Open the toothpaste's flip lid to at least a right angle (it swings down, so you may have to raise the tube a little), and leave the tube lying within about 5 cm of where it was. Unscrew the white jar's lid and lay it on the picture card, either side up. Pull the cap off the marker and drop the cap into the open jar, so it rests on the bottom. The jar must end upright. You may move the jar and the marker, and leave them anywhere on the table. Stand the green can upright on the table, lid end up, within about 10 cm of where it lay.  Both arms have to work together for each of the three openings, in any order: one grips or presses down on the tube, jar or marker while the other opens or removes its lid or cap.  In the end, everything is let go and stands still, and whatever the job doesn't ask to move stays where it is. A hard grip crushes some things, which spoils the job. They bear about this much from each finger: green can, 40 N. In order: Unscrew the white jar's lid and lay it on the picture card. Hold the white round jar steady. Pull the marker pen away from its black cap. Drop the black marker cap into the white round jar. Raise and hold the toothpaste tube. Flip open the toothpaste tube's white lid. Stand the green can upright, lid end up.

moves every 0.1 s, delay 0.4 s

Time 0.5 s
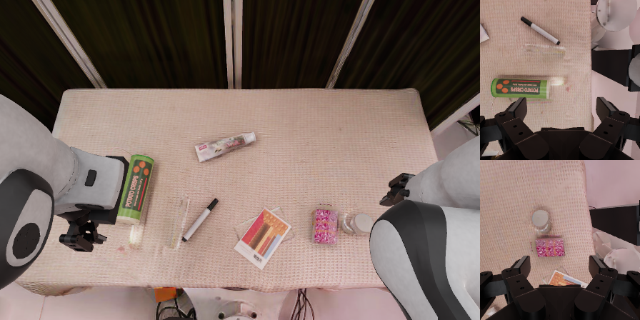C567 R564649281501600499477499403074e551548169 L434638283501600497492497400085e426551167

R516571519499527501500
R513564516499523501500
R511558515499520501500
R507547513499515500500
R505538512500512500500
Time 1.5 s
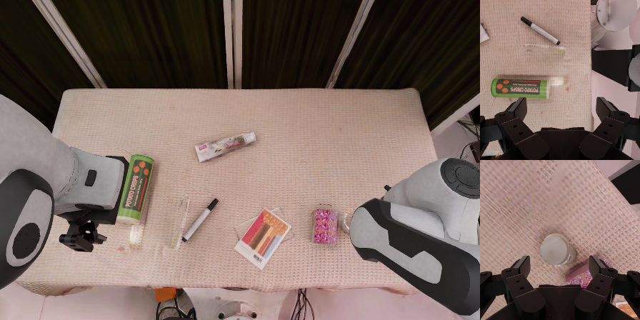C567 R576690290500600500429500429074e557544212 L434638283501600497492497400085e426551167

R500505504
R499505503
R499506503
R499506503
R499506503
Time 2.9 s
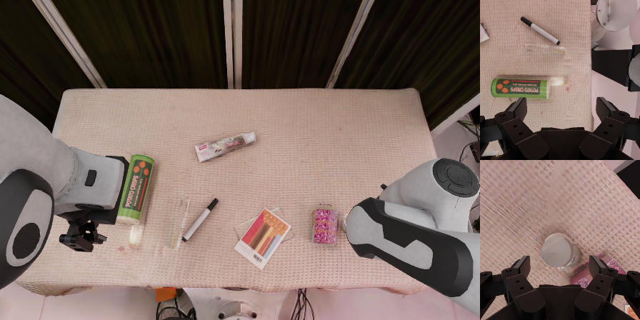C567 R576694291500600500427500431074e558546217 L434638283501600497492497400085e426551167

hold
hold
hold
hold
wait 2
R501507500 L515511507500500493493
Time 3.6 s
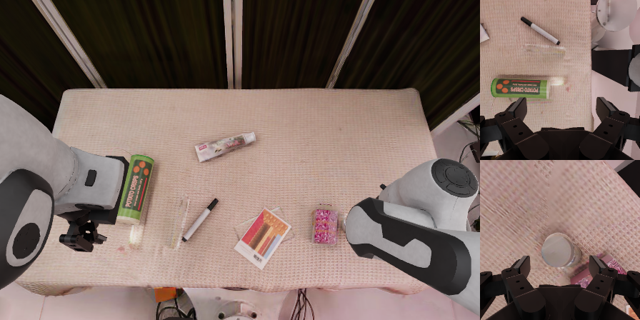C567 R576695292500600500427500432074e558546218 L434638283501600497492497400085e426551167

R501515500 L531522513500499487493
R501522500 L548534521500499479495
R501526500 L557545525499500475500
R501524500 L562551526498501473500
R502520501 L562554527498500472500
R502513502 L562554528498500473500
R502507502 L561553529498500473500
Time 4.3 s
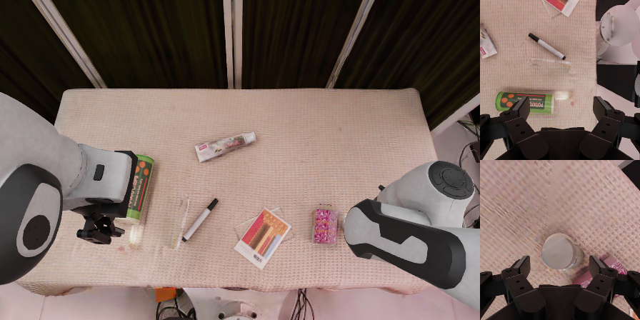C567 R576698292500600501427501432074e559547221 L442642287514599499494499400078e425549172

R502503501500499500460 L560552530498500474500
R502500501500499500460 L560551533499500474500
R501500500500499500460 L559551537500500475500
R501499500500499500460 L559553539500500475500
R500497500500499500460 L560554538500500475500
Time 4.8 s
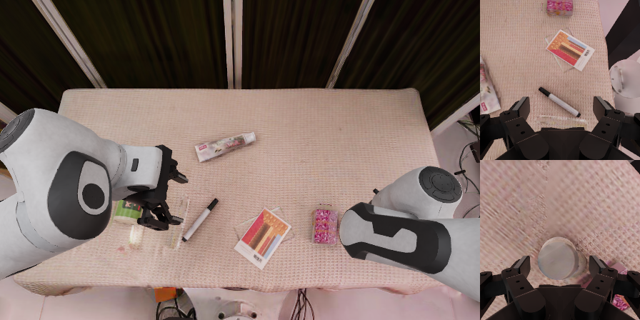C567 R576704292500600500427500432073e561549228 L466658295549587497494499400078e423544195

R500495500500499500460 L561554538500501474500
R498487501500499500460 L560554538500501474500
R497479502500499500460 L561554537500501474500
R489471505499503502490 L556550533500500478500
R481465507498507503490 L550547530500500480500
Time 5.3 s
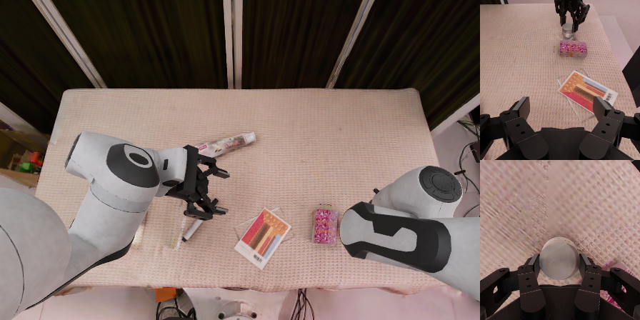C567 R576704292500600500427500432048e561549228 L489673304576564497496500400078e434547225

R464467513497514506490 L539538523501500486500
R451472519497520508490 L530531518501500490500
R438480524496526511490 L523523512501500494500
R431487528495529513490 L520518509501500495500
R430493529494530514490 L516513506501499496500
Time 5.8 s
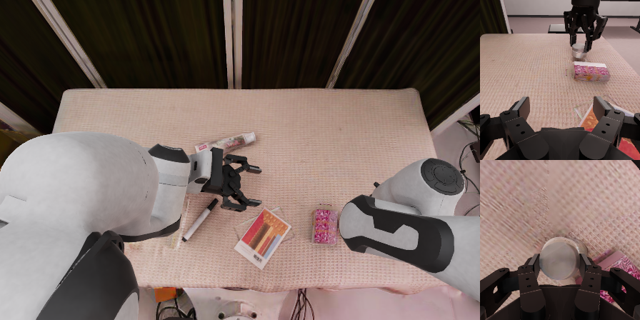C567 R574699295499600500424499435048e560548225 L510690313591541496496499400078e447562251

R432497531494530514490 L513512504502499497500
R441503528494525512490 L509509503
R449507525494520510490 L505506503
R460511519495512507490 L503504503
R469513515496507504490 L502503503
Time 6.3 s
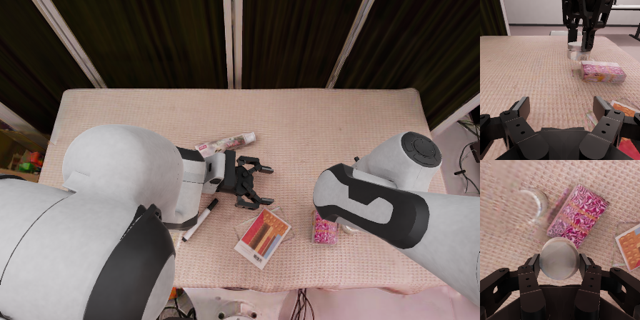C567 R553693306486599502408487464048e555548225 L518698315593536496496499400078e452571259

R477512511497503503490 L502502502
R482510509 L502503502
R487505508 L502503501
R491502506 L502502501
R494499505 L502502501
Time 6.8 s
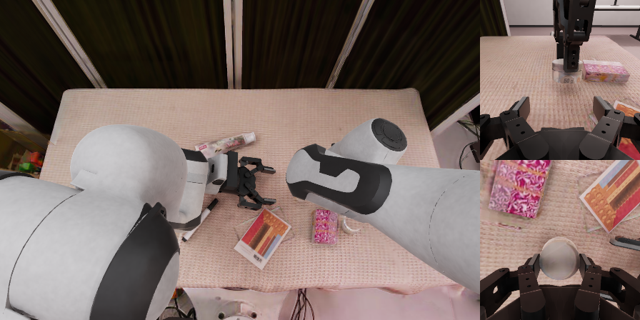C567 R537697314477597501404478484048e553552234 L519699316593535496496500400078e452573260

R495497503 L502502501
R495496503 L502502501
R495496502 L502502501
R495496502 L501501501
R496496502 L501501500
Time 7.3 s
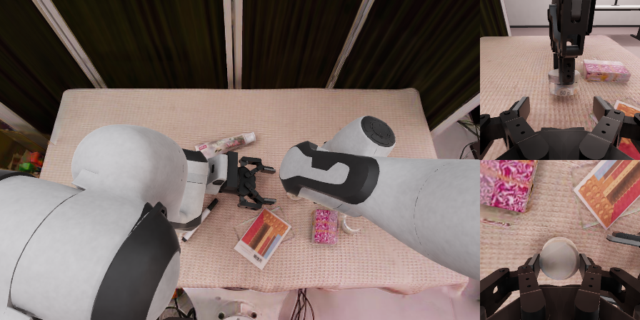C567 R534700315476597500404476486048e553554238 L519699316594535497496500400078e453573261

R496497502
R496497502
R496497501
R496497501
R496497501
R496497502
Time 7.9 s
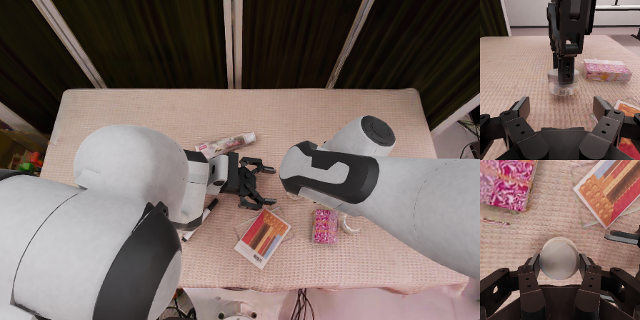C567 R534700316476597500404476486048e553554238 L519700316594535497497500400078e453573261

R496497502
R496497501
R497497501
R498497501
R498497501
R498497501
R499497501
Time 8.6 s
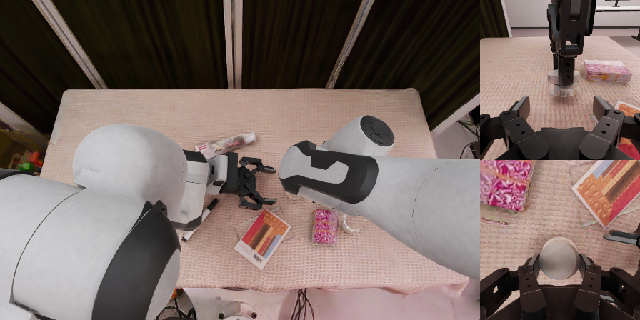C567 R533699316476597500404476486048e553554238 L519700316594534497497501400078e452573261

R500497501
R502498500
R502498500
R502498499
R502498499
R502498499
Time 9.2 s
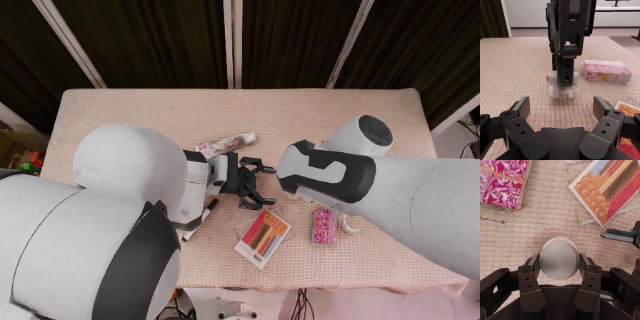C567 R532699316475597500404476486048e552554238 L519700316594534497497501400078e452573261

R502498499
R502498499
R501498499
R501498499
R500498499
R500498499
R500498499 L508505500
R501498499 L515509499
R501498499 L523513499
R501498499 L528517498
L528517499
L527517499
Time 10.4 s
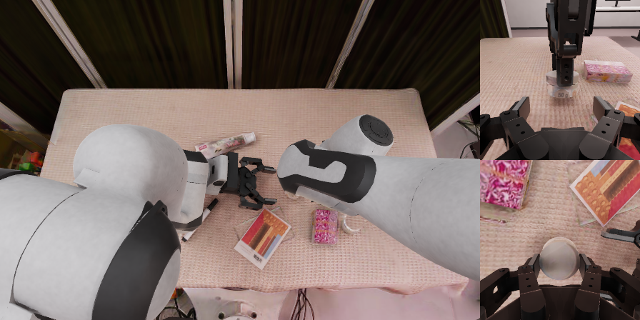C567 R533699316476597500404476486048e552554238 L520700316594534497497501400078e453574261

L523514500500501503500
L518511501500500503500
R500500498 L512509502500500503500
R500500498 L508508502500500504500
R500500498 L505507502500500504460
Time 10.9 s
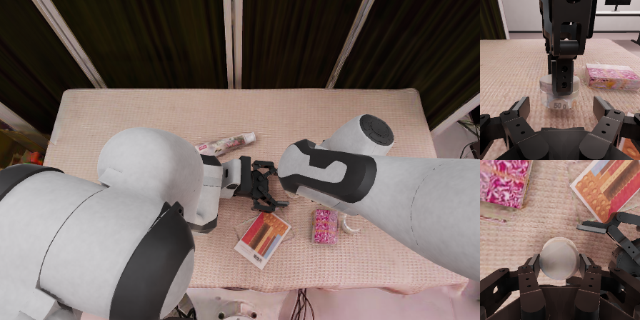C567 R533699316476597501404476486048e552554238 L529703315595531497497500400078e456577263

R500500498 L504506501500500504460
R500500498 L503506501500500503460
R500500498 L502505500500500503460
R500500498 L502505500500500503460
L501504499500500503460
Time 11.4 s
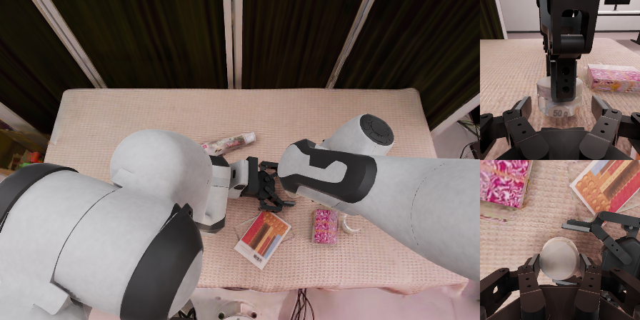C567 R533699317476597501404476486048e552554237 L533704315595531496496500400069e458579264

R500500498501496500490 L501503499500500503460
R500500498502492500490 L500502499500500503460
R500500498505479500490 L500501499500500503490
R499499498508469500490 L500501499500500503490
R499499498511455500490 L500501499500500503490
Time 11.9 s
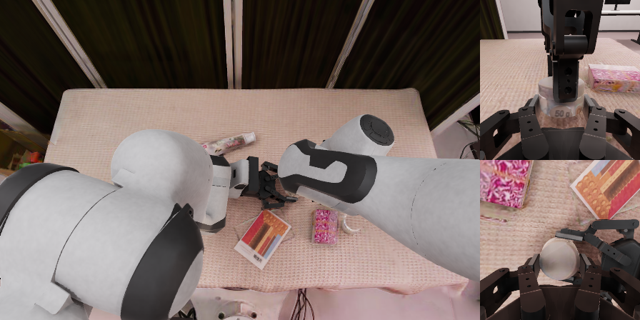C567 R533699316476597501404476485048e552554237 L533704315595532497496500400049e458579264

R499499498514445500490 L500501499500500503490
R500499498515439499490 L499501499500500503490
R500499498516436499490 L499501499500500503490
R499499499517436499490 L499501500499500503490
R499499499517436500490 L499501500499500503490
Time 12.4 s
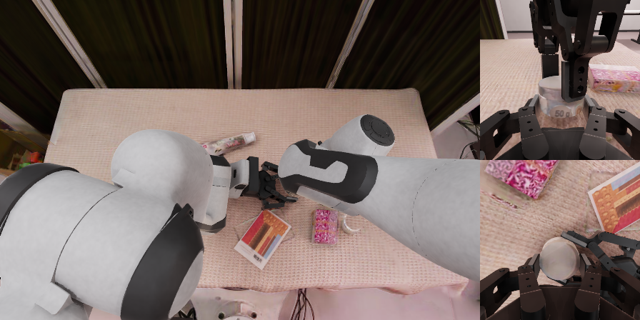C567 R533699316475597501412478459048e553554237 L533704315595532497496501400049e458579264

R500498499515444499490 L498501500499500503490
R500497499512452499490 L498501500499500503490
R501493499509467499490
R502490499506478499490
R504486499503488499490
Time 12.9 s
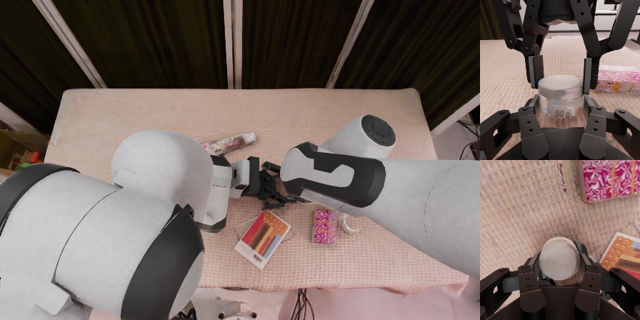C567 R533698316475597500469492405048e555554237 L534704315595532496496501400049e458579263

R505483499501494499490
R506484498500497500490 L500498499
R506487497 L500498500
R505492496 L499498500
R503497496
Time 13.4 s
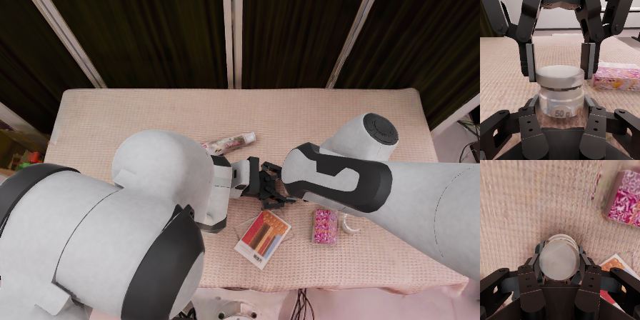C567 R533695316475597502511504401048e556552235 L533705315594533497496501400049e458579263

R501499497
R500501497
R500501498
R500501498
hold
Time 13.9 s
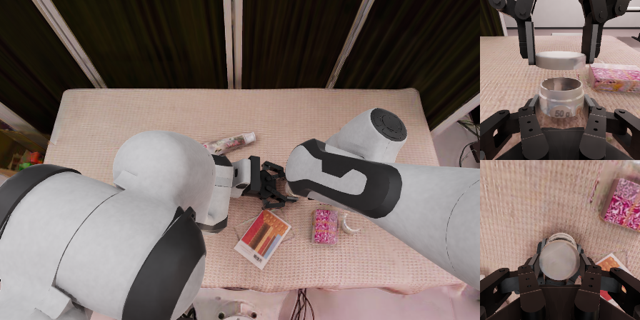C567 R534691316476597502513506401048e556551231 L533705315594534497497500400049e458579263

hold
hold
hold
hold
hold
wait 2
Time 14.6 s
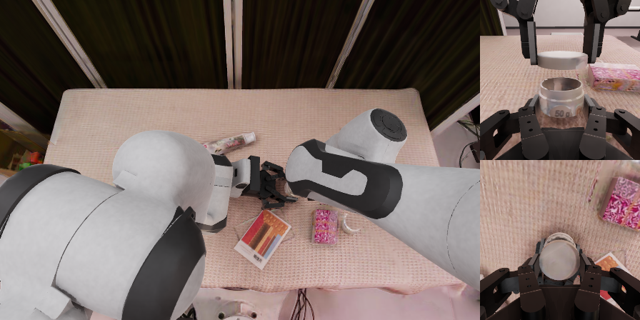C567 R534691316476597502513505401048e556550231 L533705315594534496496500400049e458579263

hold
L500502499
L500505499
L500507499
L500508499
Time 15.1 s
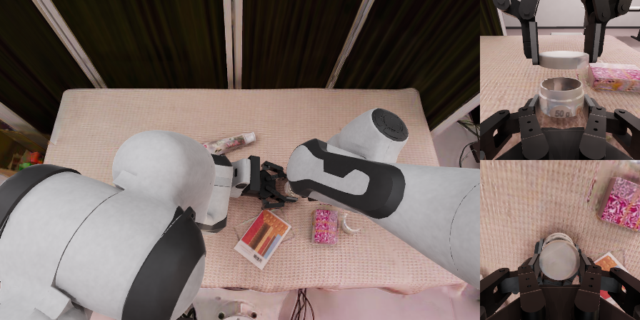C567 R534691315475597501513504401048e556550231 L533705315594534496496500400049e458579263

L500508499500500500533
L500509499500500500533
L499507499500500500533
L499506500500500500524
L494500500500500500515
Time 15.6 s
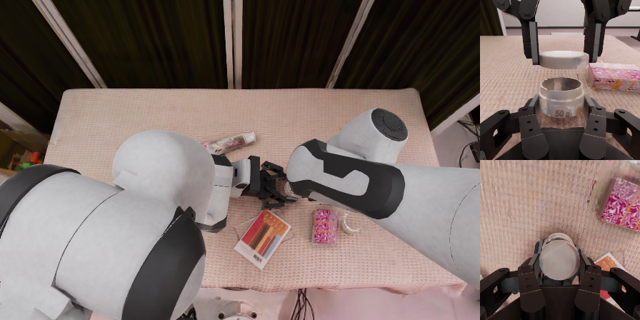C567 R534691315475597501514504401048e556550231 L533705315594534496496500400049e458579263

L490493500500500500505
R497501497500500499490 L482482499500499501500
R494501493500499498490 L475471498499498501500
R485503482500499495490 L466466493497494506463
R476504472500499493490 L458464488494490512463
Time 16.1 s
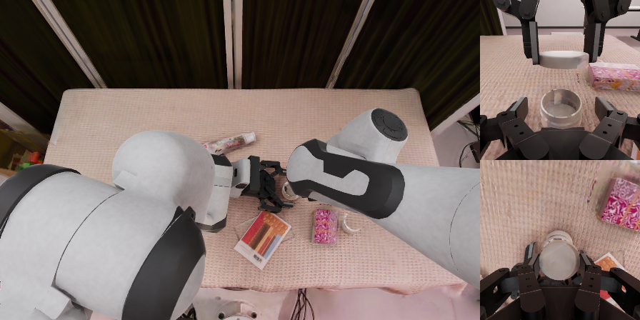C567 R534691315475597501514504401048e556551231 L533705315594534496496500400082e458578262

R467505460501498491490 L450468479490484521467
R462504452502498489490 L445471472486479528477
R462503448504498488490 L442474465484476532487
R464503442503497487490 L442472464483473534500
R467506441503497487490 L438474466483472534500
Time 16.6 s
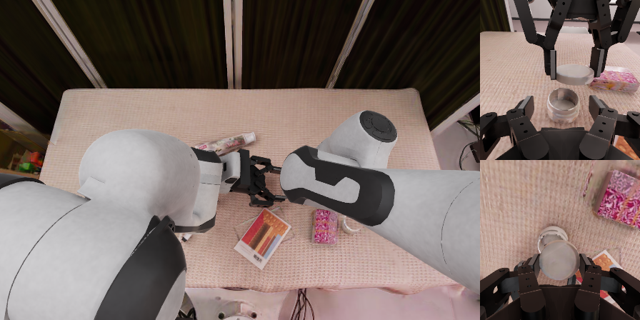C567 R530693312478598498516501401048e555550231 L523697316591542500502496400063e454569256

R470506448504498488490 L438481465484474533500
R481502466505500493490 L452489471488480524500
R487505475505500495490 L455498473489483521500
R495503487505501498490 L462503478491486518500
R495508487504501497490 L449507475488482524500
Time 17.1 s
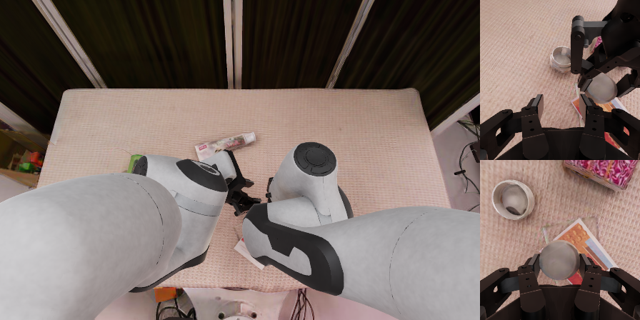C567 R515697295493600495522497403048e548549226 L501690308561578512537485408045e447552235

R496516490504501499490 L441508473486479528500
R495524492503501500490 L432509470484476531500e475492483
R496528494502502501490 L434513470486476530500e479494489
R497528496502502502490 L437516471487477528500e484497495
R496523497502502502490 L448520474489481522500e491499502
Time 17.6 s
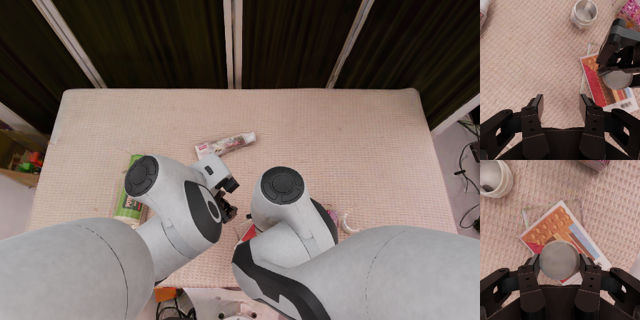C567 R510699287500600497524497403048e545548225 L485689301534593510559487420045e442547224

R495516499502502502490 L460521480492486516500
R493509500502501502524 L475518487495492509500
R493504502502501502524 L488515493497496504500
R493500502502501502524 L494512496498498503500
R494499502502501502517 L495510499498499502500
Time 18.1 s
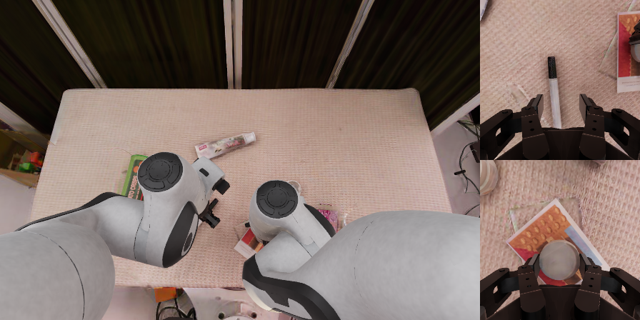C567 R510707285502600498524498403048e545551232 L469692295506600503576497435045e437546222

R495493501502501502509 L495509500
R495487500 L496508500
R495477499 L496508500
R497468499 L496508500
R501466498 L496508500
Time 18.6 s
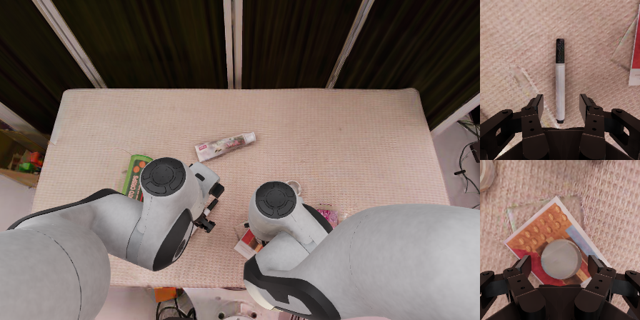C567 R510709285502600498524498403072e545552234 L466695293502600501579499439045e437546223

R504466497 L496508500
R506475495 L496507501
R507484492 L498505502
R507491491 L500502503
R507495491 L502500504
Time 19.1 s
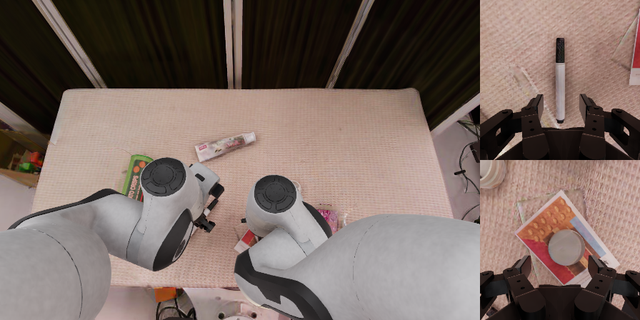C567 R507703287499600499522499402072e545550230 L465695293501600501579499439045e437546223

R506496492 L502499504
R505496493 L502499504
R505496494 L502499504
R504496494 L502499504
R504496494 L502499504
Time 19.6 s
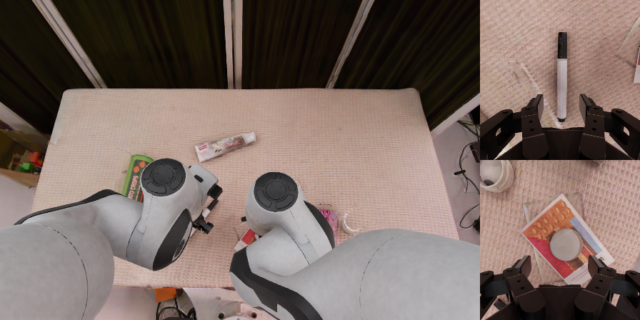C567 R507699287500600500522500403072e545548224 L464697292500600499580499440045e438547224

R504496494 L502500503
R504496494 L501500502
R504496494
R504496494
R503496496
R502496498
R501498499
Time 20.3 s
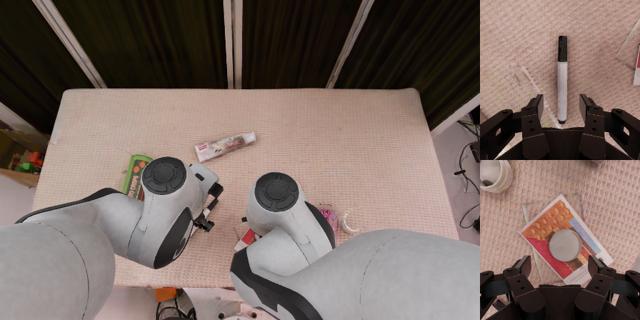C567 R508699286500600499522499403072e545548224 L465697293501600500580499440045e438547224

hold
hold
hold
hold
L500508500
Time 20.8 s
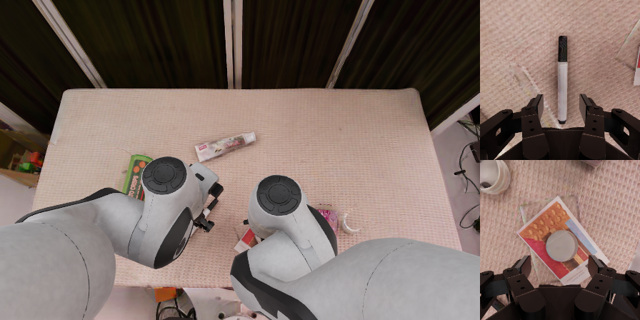C567 R508698285500600500523500403072e545547222 L465697293501600500580499440045e438547225

L500517499
L501524499
L501529499
L502528500
L502524501
L502517502
L501510503
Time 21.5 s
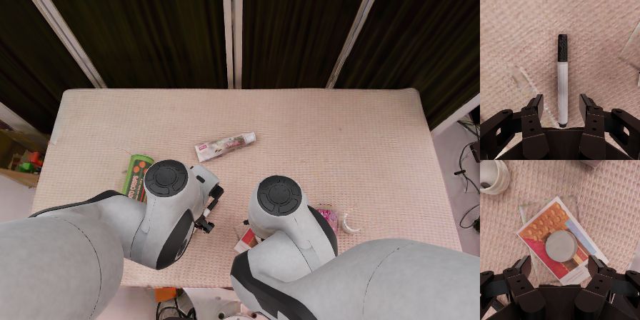C567 R508698285500600500523500403072e545547222 L465700293500600500579500439045e440548227

L501505503
L501502502
L501500502
hold
hold
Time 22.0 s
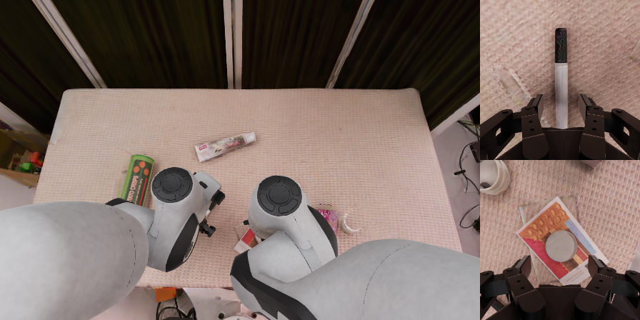C567 R509698285500600500523500403072e545547222 L465708292500600499579500438045e445551234

hold
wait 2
L501500500500500500460
L501500499500500500460
L501500499500500500460
L501500499500500500469
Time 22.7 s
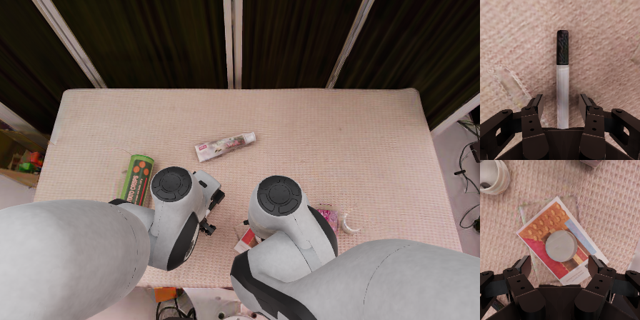C567 R509698285500600500523500403072e545547222 L465708293500600499579499439045e445552235

L501500499500500500479
L500500499500500500486
L500500499500500500486
L500500499500500500486
hold
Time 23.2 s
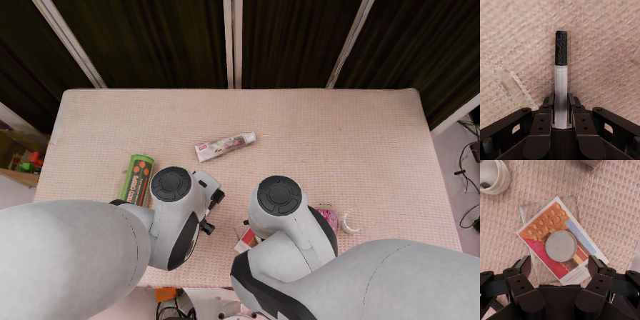C567 R509698285500600500523500403072e545547221 L465708293501600499579499439014e445552235

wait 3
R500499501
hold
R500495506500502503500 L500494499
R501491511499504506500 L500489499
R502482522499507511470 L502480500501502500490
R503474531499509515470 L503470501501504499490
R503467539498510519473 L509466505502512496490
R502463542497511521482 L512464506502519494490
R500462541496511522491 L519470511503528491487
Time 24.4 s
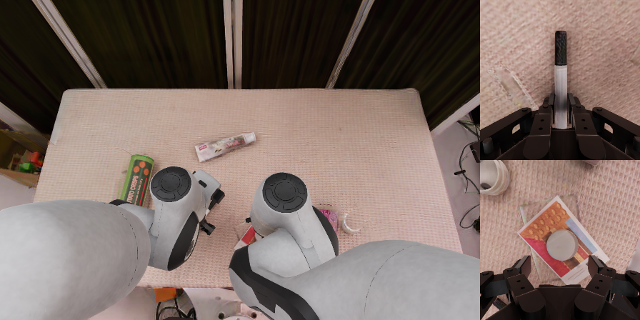C567 R509697286496600499520500402071e545547221 L465708293501600500579499439014e445551234

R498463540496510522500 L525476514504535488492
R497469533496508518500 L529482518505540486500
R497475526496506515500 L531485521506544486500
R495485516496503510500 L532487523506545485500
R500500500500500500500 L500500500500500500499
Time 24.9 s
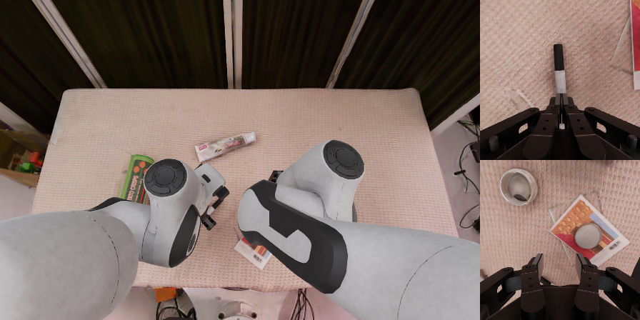C567 R511685300472596502504503400042e547546217 L470699297508600504565498424001e442549229

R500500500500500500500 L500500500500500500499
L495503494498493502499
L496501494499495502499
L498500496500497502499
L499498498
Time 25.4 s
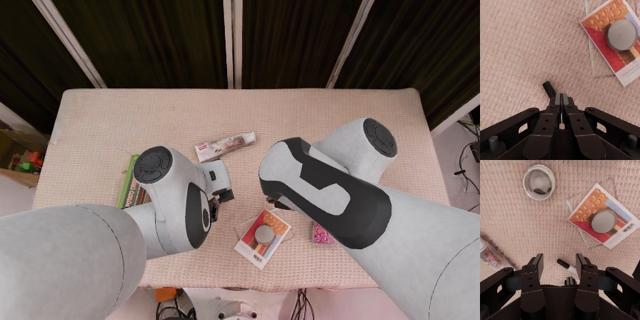C567 R512679307461592504496502400042e548546217 L478695302523597505530498405001e442549229

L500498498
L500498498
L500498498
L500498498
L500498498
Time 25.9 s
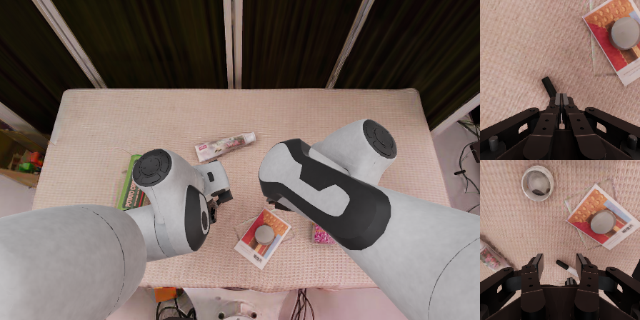C567 R513679307461592504496502400042e548546217 L477696301522598505534497406001e442549229

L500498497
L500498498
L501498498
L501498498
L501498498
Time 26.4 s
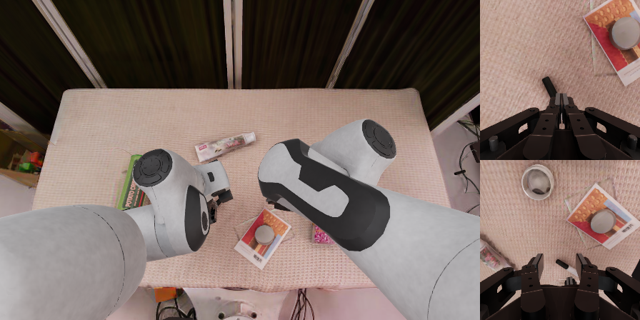C567 R512679307461592504497502400042e548546217 L477696301521598505534497406001e442549229

L493497493498490504540
L486496488495480508540
L479494484494471512540
L475492480493466513531
L476492480493468512521
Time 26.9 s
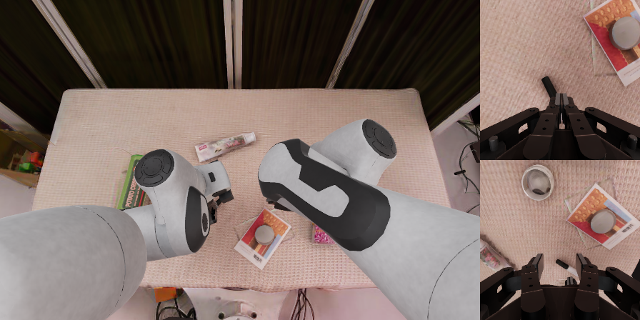C567 R512679307461592504497502400042e548546217 L477696301521598505535498406001e442549229

L478494480493471511512
L483496485495479507500
L488499489497486505500
L492499492497492503500
L494498493498496502500
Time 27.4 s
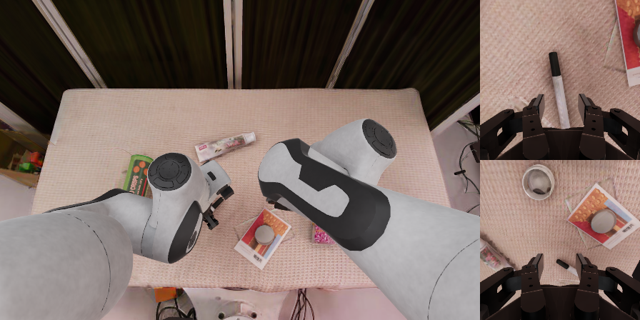C567 R512679307461592504497503400042e548546217 L470697297504600503564499423043e440548227

L496497495498498501500
L496497496
L496496497
L496496497
L496496497
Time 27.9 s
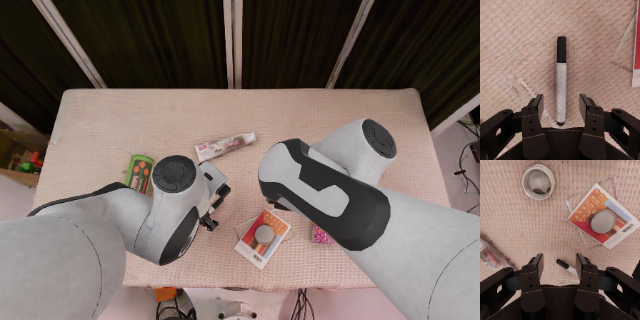C567 R512679307461592504497503400042e548546217 L468697295500600501574501433045e440547226

L496496497
L496496497
L497496497
L498496498
L499497499
L500498499
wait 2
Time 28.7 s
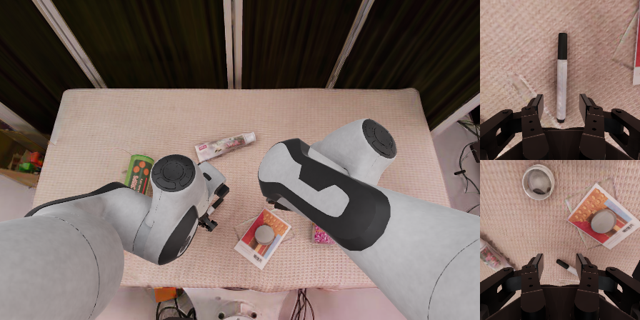C567 R512679307461592504497503400042e548546217 L467697294499600500575500433045e439547226

hold
L499508499
L499516499
L500524499
L501531501
L502533502
L503531503
L504525504
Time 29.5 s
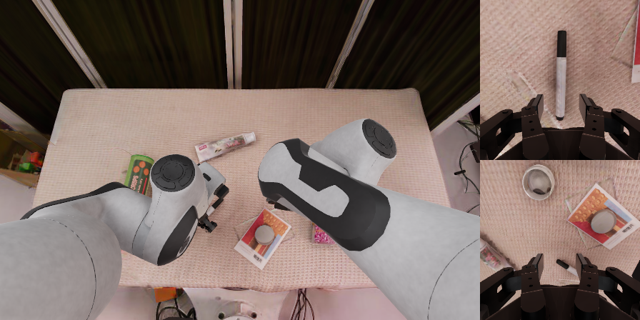C567 R512679307461592504497503400042e548546217 L466697293499600499575500434045e439547226

L504519505
L505513507
L505510508
L505508508
L505508508
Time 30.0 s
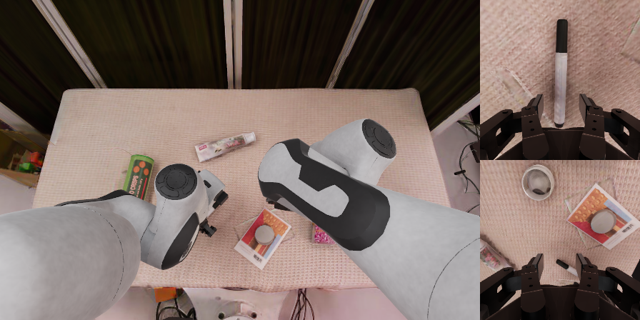C567 R512679307461592504497502400042e548546217 L465704292498600498575501434045e443550231

L505508507
L505508507
L505508507
L505508507
L505508507501501499460
L503508507501501499460
L501506505500501500460
L501504504500501500469
L500503504500501499479
